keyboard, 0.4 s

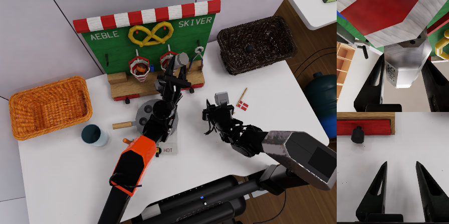R 176 795 268, -15 49 86, 98 0 17, 34. L 39 623 355, 22 -34 92, -81 -59 -3, 41. Camera 845, 0 96 27, 100 0 0

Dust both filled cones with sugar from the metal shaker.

R> x1 L> d1 r8 s47 i1 q3 j3 x41
